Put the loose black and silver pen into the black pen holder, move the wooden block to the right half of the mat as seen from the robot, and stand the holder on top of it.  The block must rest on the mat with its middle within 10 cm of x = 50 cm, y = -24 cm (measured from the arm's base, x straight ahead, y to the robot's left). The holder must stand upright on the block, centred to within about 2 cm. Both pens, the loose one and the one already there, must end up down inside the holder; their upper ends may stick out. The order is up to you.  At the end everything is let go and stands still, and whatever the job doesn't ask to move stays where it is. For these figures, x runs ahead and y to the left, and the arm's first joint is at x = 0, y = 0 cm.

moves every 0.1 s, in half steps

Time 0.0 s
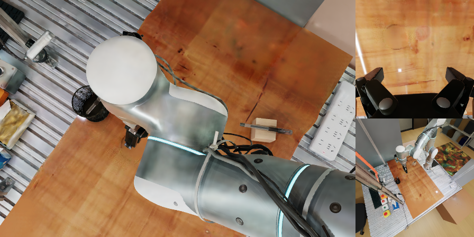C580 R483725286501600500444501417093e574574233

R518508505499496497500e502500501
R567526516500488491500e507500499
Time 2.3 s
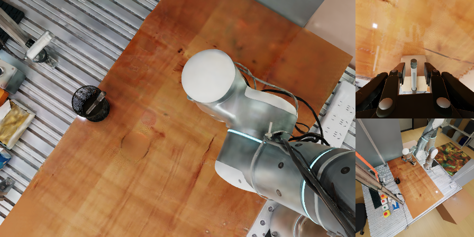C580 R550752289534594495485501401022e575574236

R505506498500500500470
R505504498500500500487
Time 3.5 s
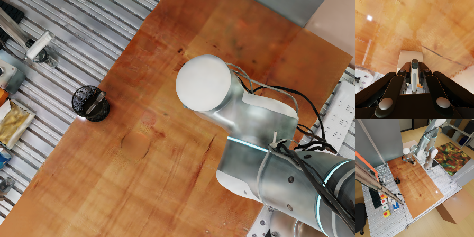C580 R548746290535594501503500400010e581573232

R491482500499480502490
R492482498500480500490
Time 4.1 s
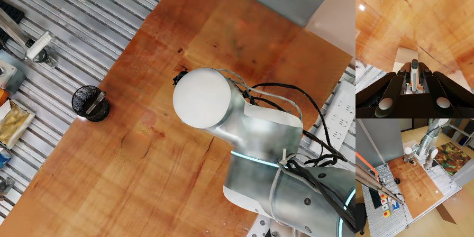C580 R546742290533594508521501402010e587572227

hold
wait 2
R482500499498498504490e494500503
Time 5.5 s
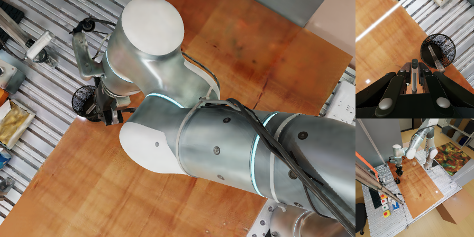C580 R448722292459590487529499404010e569579250

R292378535487508557490e480530571
R289354558487512561490e482536579
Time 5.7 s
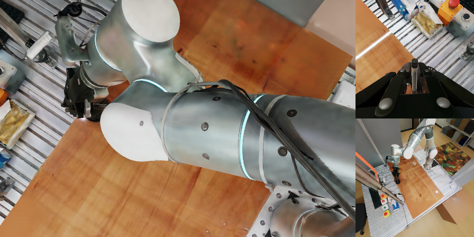C580 R428711295442580485526501403010e567581255

R341368562488514551490e490532565
R407414545492510532490e495522543
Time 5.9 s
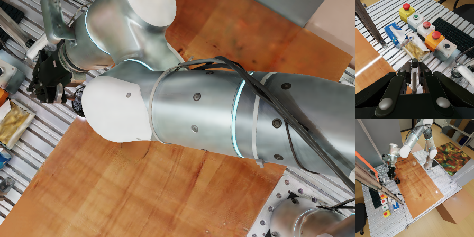C580 R415699301430570485522501402010e566584261

R458460523495504513490e497510521
R485488508
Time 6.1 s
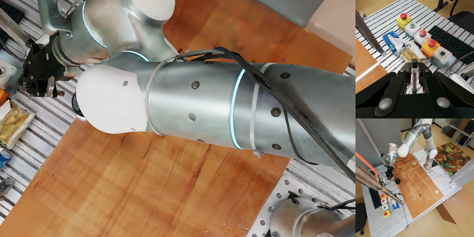C580 R412697302428567485521501402010e566585262

R495496504
hold
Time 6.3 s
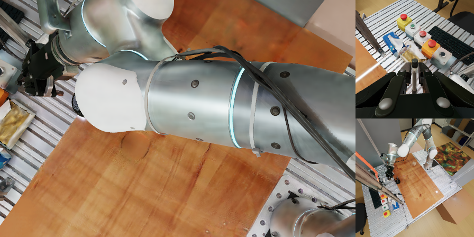C580 R412696302427567485521500402010e566585263

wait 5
R504512500
R509524500
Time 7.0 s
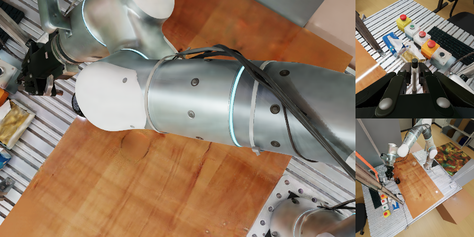C580 R412697303427567485521501402010e566585263

R512532502
R516536500
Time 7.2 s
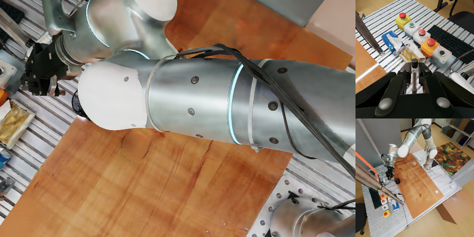C580 R413699303427567485521501402010e566586264

R516536500
R514536499
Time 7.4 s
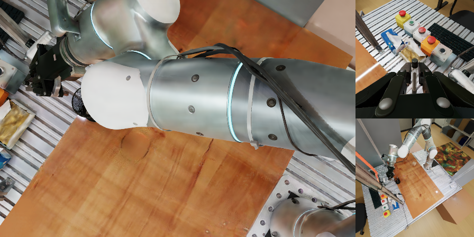C580 R414702304427567485521501402010e566586265

R514536499
R511524497
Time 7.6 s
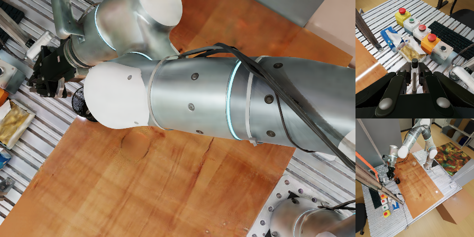C580 R415705304427567485521500402010e566587266

R510524499
R512526500
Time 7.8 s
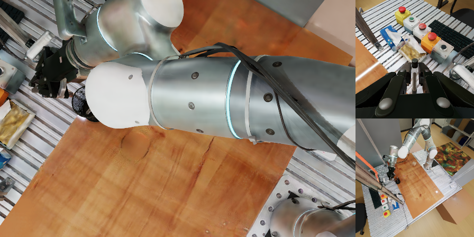C580 R415706304427567485521501402010e565587267

R514534499
R516536500
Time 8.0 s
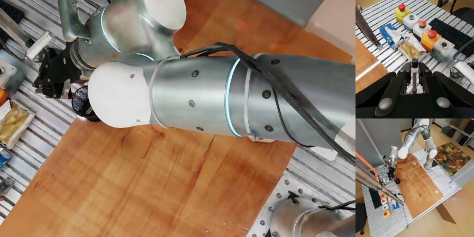C580 R417709304427567485521501402010e565588268

R516536500
R514536499
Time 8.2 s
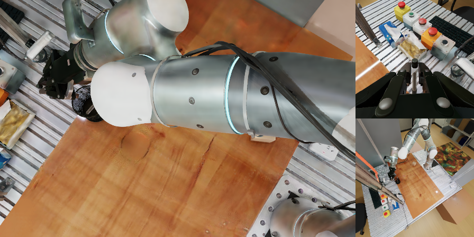C580 R418712305427567485521501402010e565589270

R514536499
R511524497
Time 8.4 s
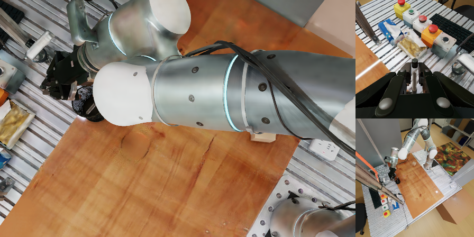C580 R419715305427567485521500402010e565590271

R510524499
R512526500
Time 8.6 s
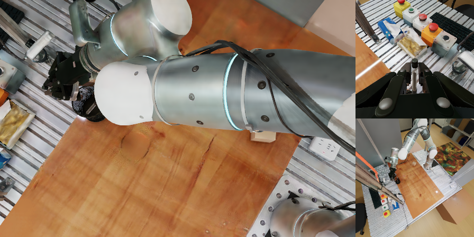C580 R419716305427567485521501402010e565591272

R514534499
R517536498
